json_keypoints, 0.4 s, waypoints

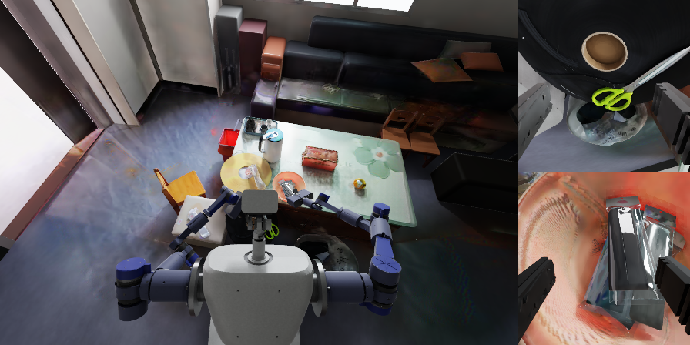R 662 -239 107, 67 41 -62, 50 -86 -3, 57. L 500 87 143, 0 -31 -95, 85 -50 16, 56. Camera -116 18 1504, 56 -2 -83, 0 -100 3
{"right": {"points": [581.3, -287.7, 182.1, 642.2, -205.6, 108.4, 680.8, -272.1, 106.4]}, "left": {"points": [500.0, 124.9, 257.1, 532.0, 68.5, 149.3, 467.4, 106.1, 137.0]}}

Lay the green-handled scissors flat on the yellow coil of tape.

{"right": {"points": [546.7, -271.4, 280.8, 610.3, -192.4, 205.9, 647.3, -260.1, 205.7]}, "left": {"points": [499.9, 124.8, 257.1, 532.1, 68.4, 149.3, 467.3, 106.1, 137.0]}}
